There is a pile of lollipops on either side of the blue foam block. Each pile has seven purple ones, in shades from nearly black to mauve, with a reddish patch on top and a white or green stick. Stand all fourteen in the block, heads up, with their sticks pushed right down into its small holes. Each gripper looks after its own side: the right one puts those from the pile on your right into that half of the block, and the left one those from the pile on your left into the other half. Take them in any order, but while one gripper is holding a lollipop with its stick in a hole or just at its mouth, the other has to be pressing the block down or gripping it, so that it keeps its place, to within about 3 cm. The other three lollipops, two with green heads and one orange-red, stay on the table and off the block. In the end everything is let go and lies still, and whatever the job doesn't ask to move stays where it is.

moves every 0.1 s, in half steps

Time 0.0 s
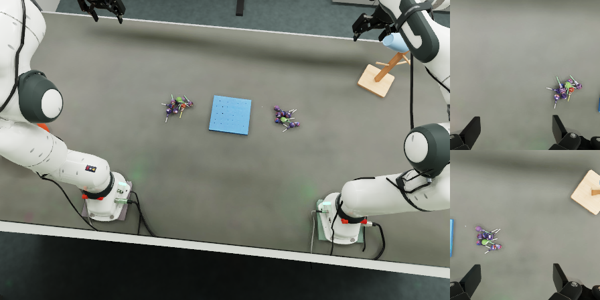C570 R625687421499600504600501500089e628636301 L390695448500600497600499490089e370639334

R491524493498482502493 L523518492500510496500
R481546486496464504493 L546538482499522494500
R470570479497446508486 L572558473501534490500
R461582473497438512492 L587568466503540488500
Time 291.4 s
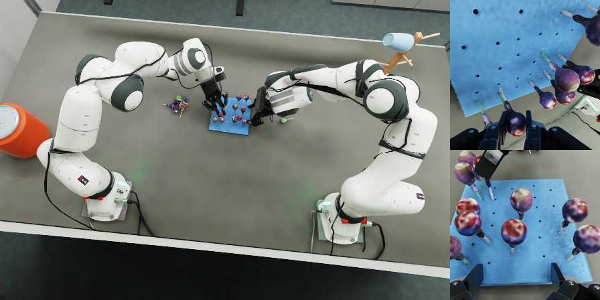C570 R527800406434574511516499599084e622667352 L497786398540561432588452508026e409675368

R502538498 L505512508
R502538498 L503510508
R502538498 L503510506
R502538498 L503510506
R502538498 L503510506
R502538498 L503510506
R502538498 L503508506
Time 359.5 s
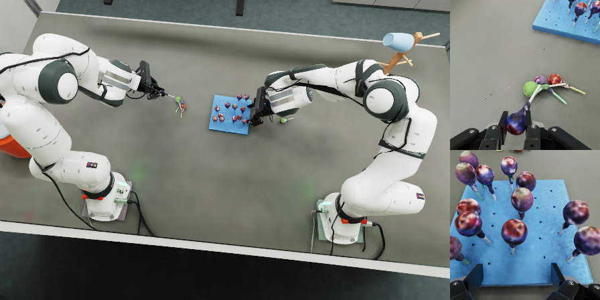C570 R527800406434574512516499599084e622668352 L423789431563577511523495403025e374646351

R505538493 L566480500443452497490
R505538493 L578474499438446498490
R505538493 L580474499434442498490
R505538493 L580474499434440500490
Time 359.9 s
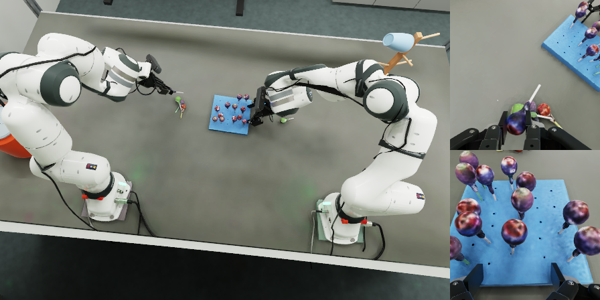C570 R527800406434574512516499599084e622668352 L434785430562578502548464420025e376646351

R505538493 L578474499432440502490
R505538493 L578476501432438504490
R505538493 L579476503430438507490
R505538493 L579478503428436507490
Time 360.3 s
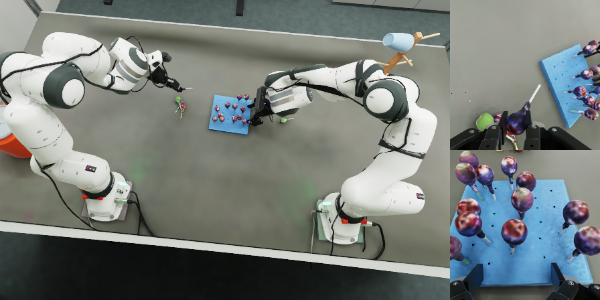C570 R527800406434574512516499599084e622668352 L446779429561579494570442457025e379646351

R505538493 L581482505429436511490
R505538493 L581484506429436513490
R505538493 L583488508429436515490
R505538493 L585490508429436515490
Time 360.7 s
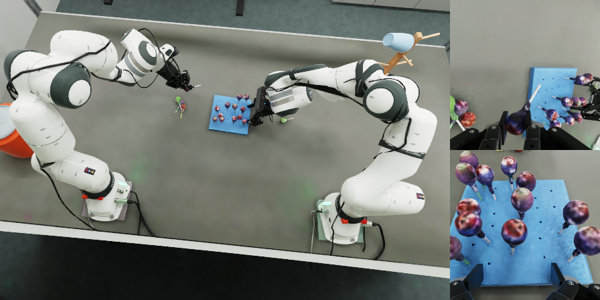C570 R527800406434574512516499599084e622668352 L458775428560578484580440507025e383648353

R505538493 L583494508429436519490
R505538493 L583498508430436521490
R505538493 L585502510430436523490
R505538493 L587506510430438525490
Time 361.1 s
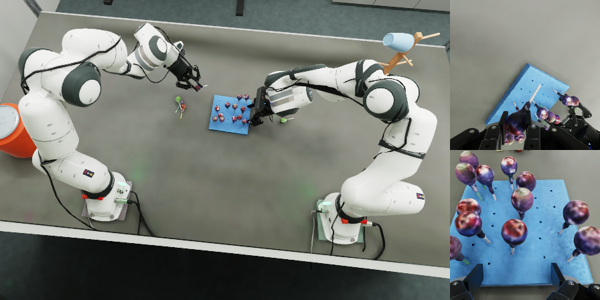C570 R527800406434574512516499599084e622668352 L470773427559577475574460553025e387652357

R505538493 L587508510430438527490
R505538493 L587510510430440529490
R505538493 L587510512431440531490
R505538493 L589510512431442533490
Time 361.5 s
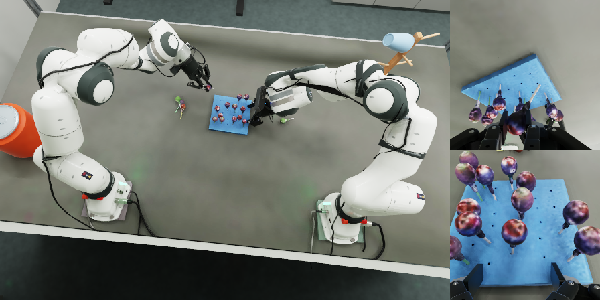C570 R527800406434574512516499599084e622668352 L483773427558574465555496584025e394659363

R505538493 L589510512433442534490
R505538493 L591510512433442536490
R505538493 L593516507433444538490
R505538493 L597522505435446540490
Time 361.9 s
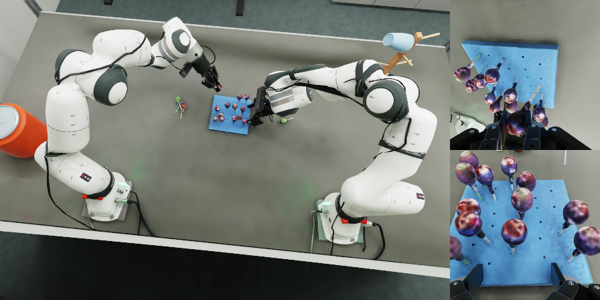C570 R527800406434574512516499599084e622668352 L495773426556571457523537590025e400667367

R505538493 L584536498454462528490
R505538493 L572548493472476519490
R505538493 L550548493487488507490
R505538493 L534540497494494503490
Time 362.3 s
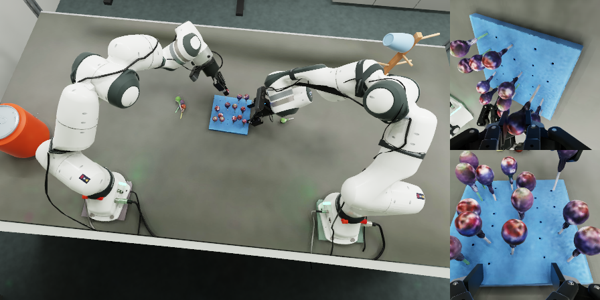C570 R527800406434574512516499599084e622668352 L503779424554569452507553584025e406674370

R505538493 L524522504
R505538493 L521508508
R505538493 L519500510
R505538493 L519496510
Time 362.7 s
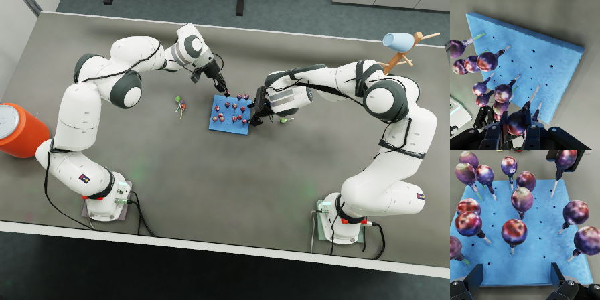C570 R527800406434574512516499599084e622668352 L504781424554569451507554584025e407676371

R505538493 L517500506
R505538493 L514502505
R505538493 L513504505
R505538493 L511504505
R505538493 L511504505
R505538493 L511504505
R505538493 L513504505
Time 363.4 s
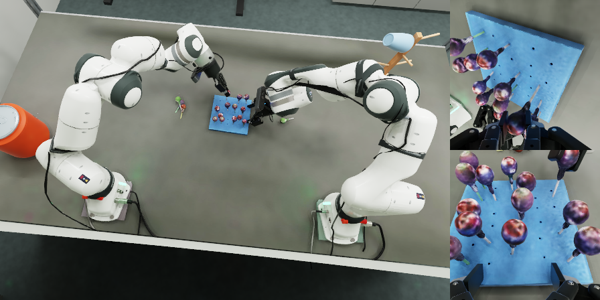C570 R527800406434574512516499599084e622668352 L505781424554569452507554584025e407676371

R505538493 L513504505
R505538493 L511504505
R505538493 L509504505
R505538493 L509502505
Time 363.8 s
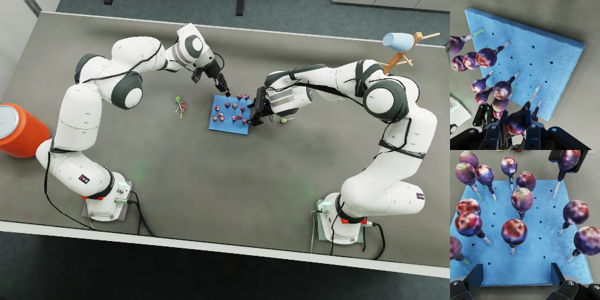C570 R527800406434574512516499599084e622668352 L505781424554569452506554584025e408676371

R505538493 L507502505
R505538493 L506502503
R505538493 L506502503
R505538493 L504504504
R505538493 L504504504
R505538493 L504504504
R505538493 L506502503
R505538493 L506502503
R505538493 L504502502
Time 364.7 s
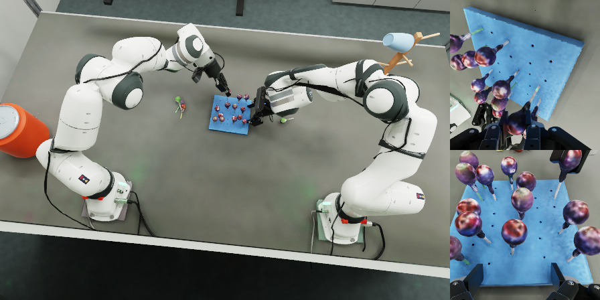C570 R527800406434574512516499599084e622668352 L506781424555569452506554584025e408677371

R505538493 L504502502
R505538493 L502502502
R505538493 L502502502
R505538493 L500502502505500491490
R505538493 L498502500506500483490
R505538493 L496504498506500483490
R505538493 L489508495505502489490
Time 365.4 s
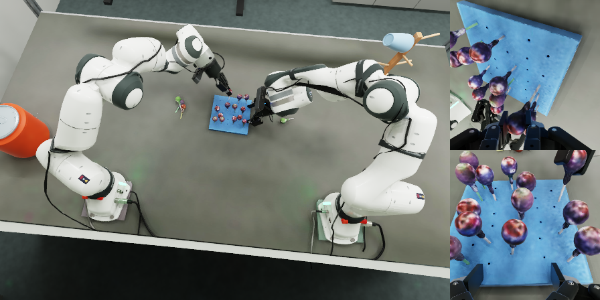C570 R527800406434574512516499599084e622668352 L507781425558567454508552585025e408677371

R505538493 L489508493503502494490
R505538493 L491506493503502494490
R505538493 L493506493503502494490
R505538493 L493506493504502496490
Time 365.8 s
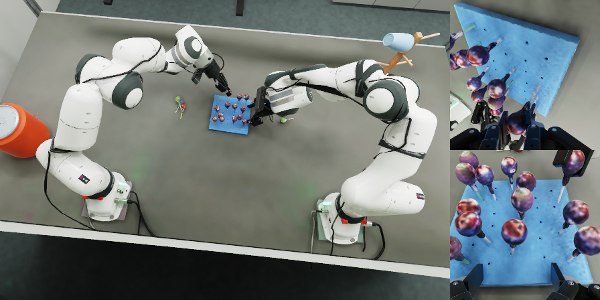C570 R527800406434574512516499599084e622668352 L506782425558567454508552585025e408677371

R505538493 L493508493
R505538493 L493506493
R505538493 L493508493
R505538493 L493508493
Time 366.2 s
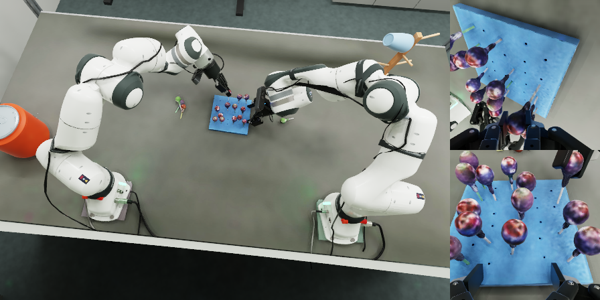C570 R527800406434574512516499599084e622668352 L506782425558567454508552585025e408677371

R505538493 L493508493
R505538493 L493508493
R505538493 L493508493
R505538493 L495506492
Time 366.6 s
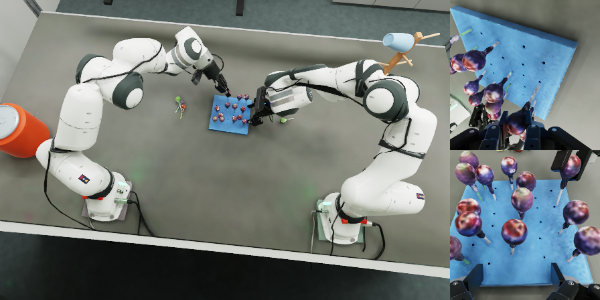C570 R527800406434574512516499599084e622668352 L506784425558567454509551585025e408677371

R505538493 L497506494
R505538493 L497504494
R505538493 L497506494
R505538493 L497508494
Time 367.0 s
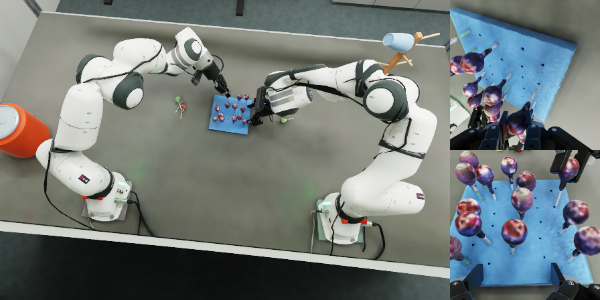C570 R527800406434574512516499599084e622668352 L506784425558567454509551585025e408678371

R505538493 L499506494
R505538493 L499502494
R505538493 L499502494
R505538493 L499502494
R505538493 L499502494
R505538493 L499502494
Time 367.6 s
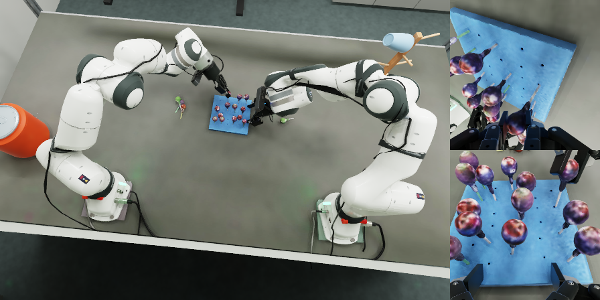C570 R527800406434574512516499599084e622668352 L506785425558567454509551586025e408678371

R505538493 L497502494
R505538493 L497502494
R505538493 L495502494
R505538493 L495502494
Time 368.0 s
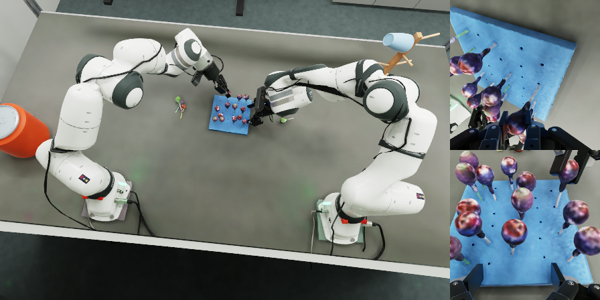C570 R527800406434574512516499599084e622668352 L506785425559566454510551586025e407678372

R505538493 L495502494
R505538493 L495502494
R505538493 L495502494498496502490
R505538493 L495502494496494502490
R505538493 L495502494494492505490
R505538493 L495502492493492507490
R505538493 L495502492491490509490
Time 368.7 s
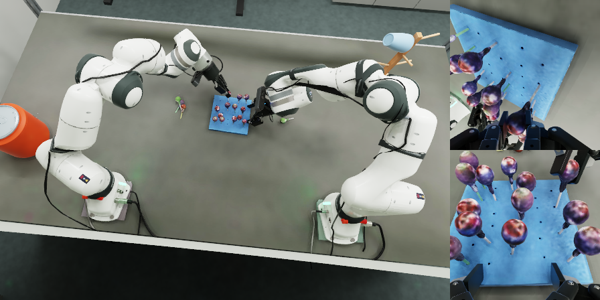C570 R527800406434574512516499599084e622668352 L506785425561565455508552585025e407678372

R505538493 L495502492491490511490
R505538493 L495504492491492509490
R505538493 L493504491493494509490
R505538493 L493504491495496507490
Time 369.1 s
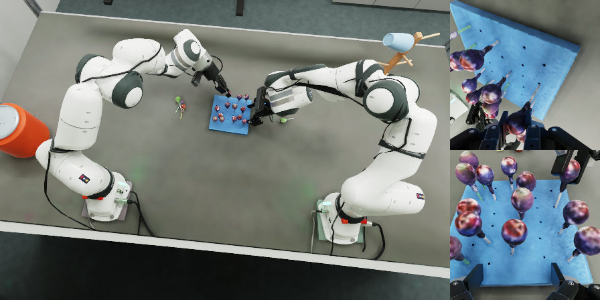C570 R527800406434574512516499599084e622668352 L506785425561565455505554584025e407678372

R505538493 L493504491495496507490
R505538493 L493504491495496507490
R505538493 L493504491495496507490
R505538493 L493504491495496507490
R505538493 L493504491497498506490
R505538493 L493504491497498506490
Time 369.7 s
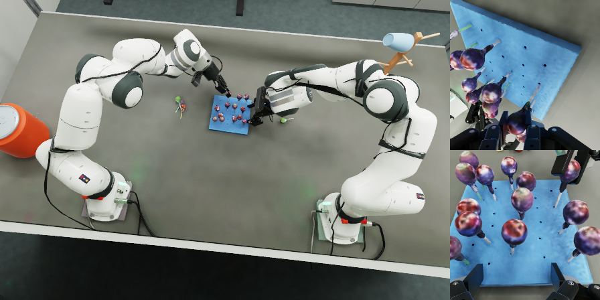C570 R527800406434574512516499599084e622668352 L506785425561565455504554584025e407678372

R505538493 L493504491497498506490
R505538493 L491504491495496509490
R505538493 L491504491495496509490
R505538493 L491504491493494511490
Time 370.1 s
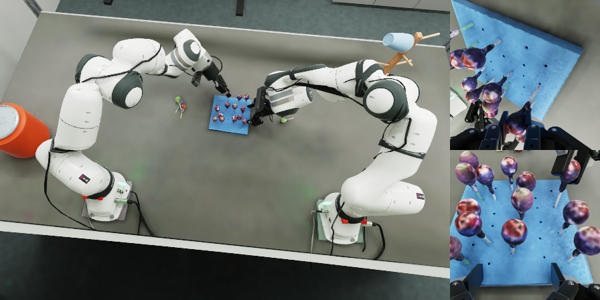C570 R527800406434574512516499599084e622668352 L506785425561565455503555583025e407678372

R505538493 L489504491491492511490
R505538493 L489504491491492511490
R505538493 L491500495491492511490
R505538493 L493494495498500504490
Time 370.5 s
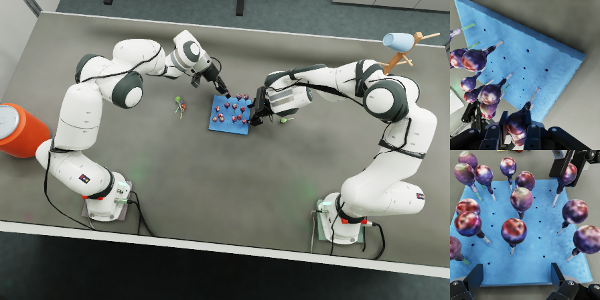C570 R526800406434574512516499599084e622668353 L505786425561565455498558581025e407678372

R505538493 L495492494504506500490
R505538493 L493492495510512497490
R505538493 L493492495513518493490
R505538493 L496492496508510497490
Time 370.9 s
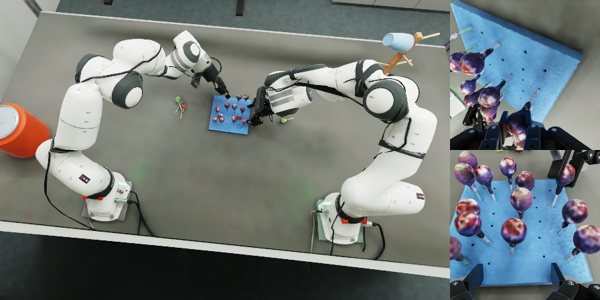C570 R526800406434574512516499599084e622668353 L505786424561565455502556583025e407678372

R505538493 L496490498500502504490
R505538493 L496488500493494509490
R505538493 L496488500489488511490
R505538493 L496488500495494507490
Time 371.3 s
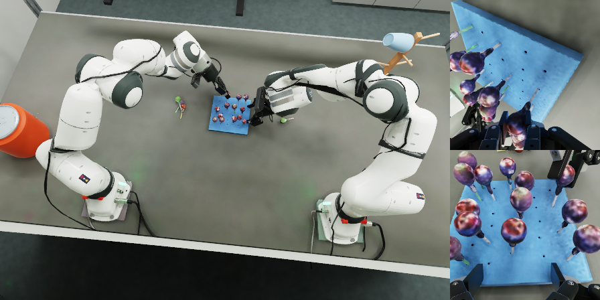C570 R526800406434574512516499599084e622668353 L505787425561565455499557582025e407678372

R507538493 L496488498502504502490
R507538493 L496488498508510497490
R507538493 L496488498511516493490
R507538493 L496486500512514495490
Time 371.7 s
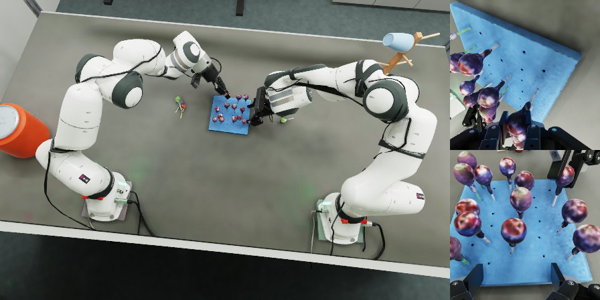C570 R526800406434574512516499599084e622668353 L505787424561565455502555583025e407678372

R507538493 L496486500508510497490
R507538493 L496486500506508499490
R507538493 L496486502504506500490
R507538493 L496486502504506500490
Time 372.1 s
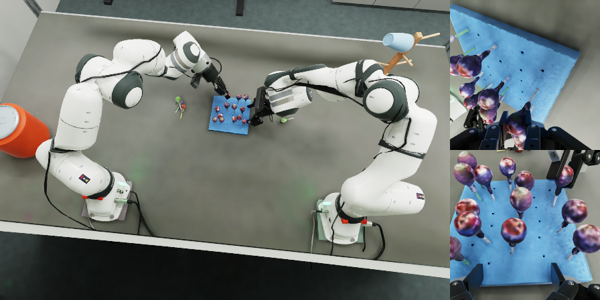C570 R526800406434574512516499599084e622668353 L505787424561565455504554584025e407678372

R507538493 L496486502504506500490
R507538493 L496486502504506500490
R507538493 L496486502504506500490
R507538493 L496486502504506500490
R507538493 L496486502
R507538493 L496484502
R507538493 L496484502
R507538493 L496484502
R507538493 L496484502
R507538493 L496484502
R507538493 L496484502
R507538493 L496486502
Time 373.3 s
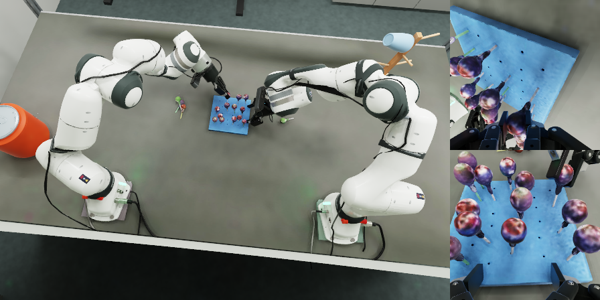C570 R526800406434574512516499599084e622668353 L505786424560566455506553585025e407677371

R507538493 L496490502
R507538493 L498496502
R507538493
R507538493 L498504500
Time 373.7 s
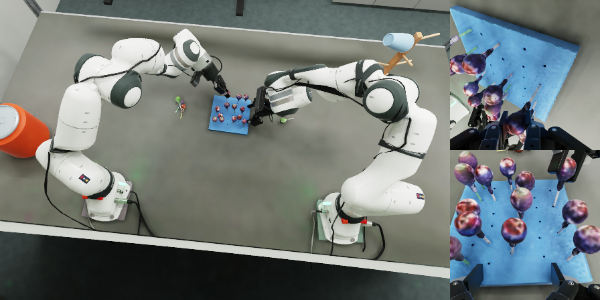C570 R526800407434574512516499599084e622668353 L505784424560566455507552585025e407676371

R507538493 L498506500
R507538491 L498506500
R507538491 L498508500496498502490
R507538493 L498510500496498504490
R507538493 L498510498494496505490
R507538493 L498510498492494505490
R507538493 L498510498493494507490
R507538491 L500510498491492507490
R507538491 L500510498493494507490
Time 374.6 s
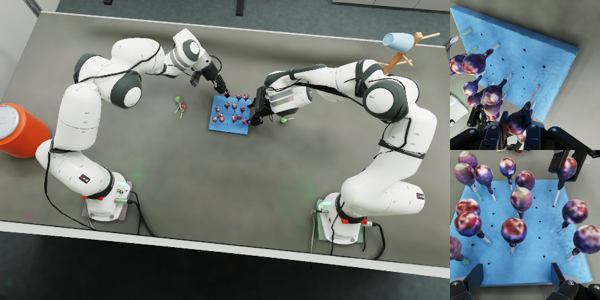C570 R526800407434574512516499599084e622668353 L505784425560566455505553585025e407676371

R507538493 L500510496492494505490
R507538491 L500510496494496505490
R507538491 L500510496494496505490
R507538491 L500510496494496505490
R507538493 L500510496494496505490
R507538493 L500510496494496505490
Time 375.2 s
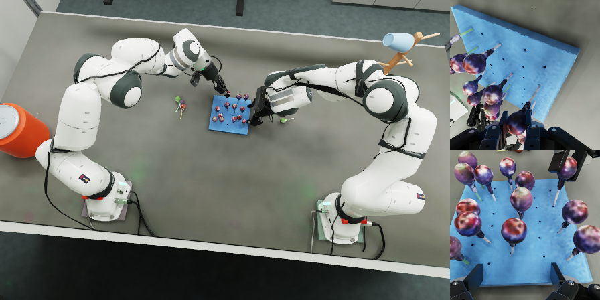C570 R526800407434574512516499599084e622668353 L505784425560566455504553584025e407676371

R507538491 L500510496494496505490
R507538493 L502508496
R507538493 L502508498
R507538491 L502508498
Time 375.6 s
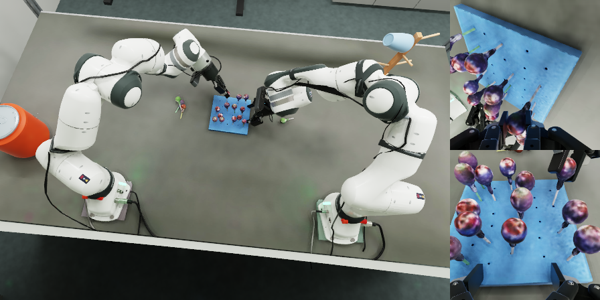C570 R526800407434574512516499599084e622668353 L504785425560566455503555584025e407676371

R507538491 L502508498
R507538493 L502490496502504498490
R507538491 L502474496506508495490
R507538491 L500462496507510493490
R507538491 L500454496511514491490
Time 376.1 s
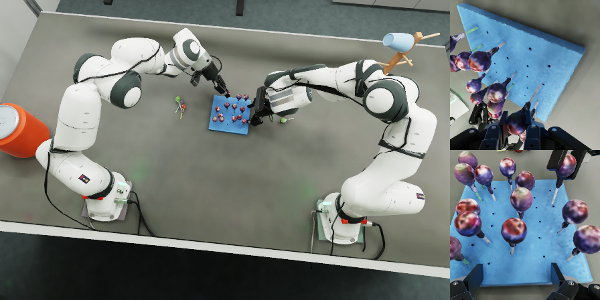C570 R526800407434574512516499599084e622668353 L505783424560566454504554584025e407676371

R507538491 L496462498511512493490
R507538493 L496474498510508495490
R507538493 L494492499506506495490
R507538493 L493504495504506498490
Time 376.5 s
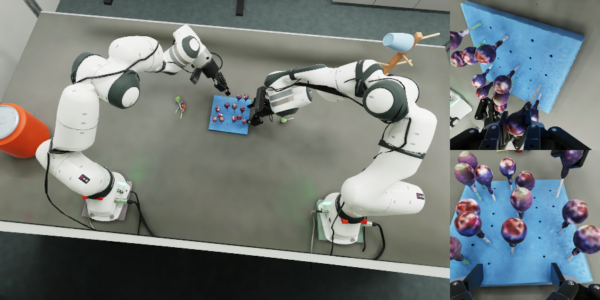C570 R526800407434574512516499599084e622668353 L505779424560566454507552585025e406674370

R507538493 L493510495504506498490
R507538491 L494514497504506498490
R507538491 L496514498504504498490
R507538493 L498516500506504497490
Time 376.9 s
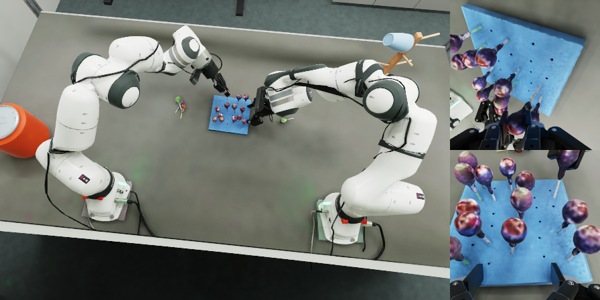C570 R526800407434574512516499599084e622668353 L504780424559566454507553585025e406674370

R507538491 L498516500506504497490
R507538491 L500516502506504495490
R507538493 L500516504506504495490
R507538491 L503518506506504495490
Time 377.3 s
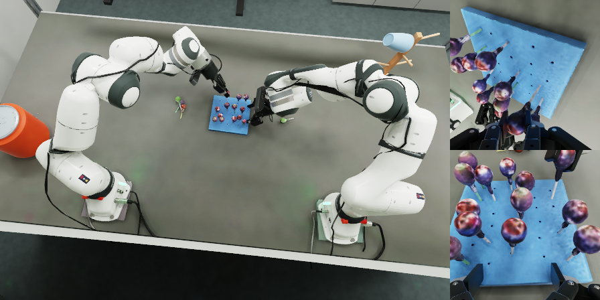C570 R526800407434574512516499599084e622668353 L504781423559566453508553585025e406674370

R507538491 L503518506506502497490
R507538491 L503516506506502497490
R507538493 L505516508506502495490
R507538491 L505516508506502495490
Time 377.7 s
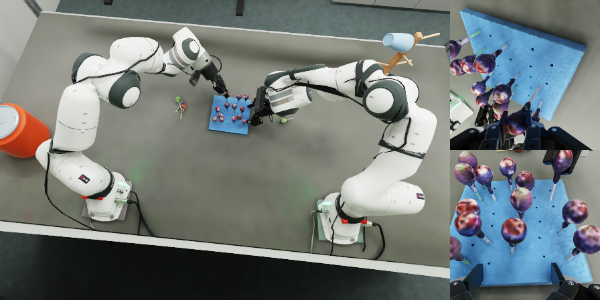C570 R526800407434574512516499599084e622668353 L504782423559566453508553585025e406675370

R507538491 L505516508506502495490
R507538491 L505516510506502495490
R507538491 L505516510506502495490
R507538491 L507514509506502495490
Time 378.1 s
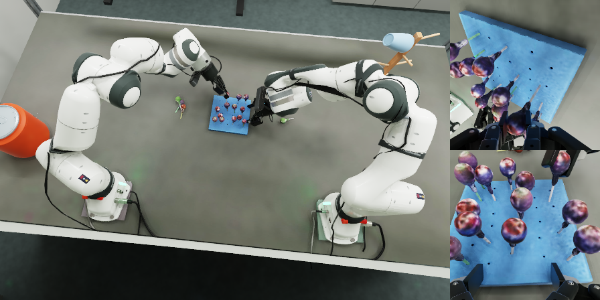C570 R526800407434574512516499599084e622668353 L503783422559566453508553584025e406675370

R507538493 L507514511506502495490
R507538491 L507514511506502495490
R507538491 L507512511506502495490
R507538491 L507512511506502495490
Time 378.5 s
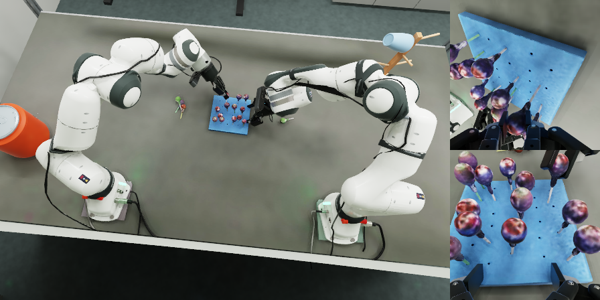C570 R526800407434574512516499599084e622668353 L503784422558566453508553584025e407675370

R507538491 L507510513508502495490
R507538493 L509510513508502495490
R507538493 L509508513506500495490
R507538491 L509506511
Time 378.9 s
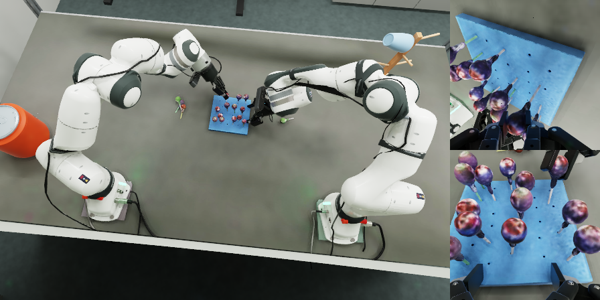C570 R526800407434574512516499599084e622668353 L503784422558566453509552585025e407676371

R507538491 L509506511
R507538491 L509506511
R507538491 L511508513509504493490
R507538493 L513510515513508489490
R507538491 L513508513515512487490
R507538491 L513508511517514486490
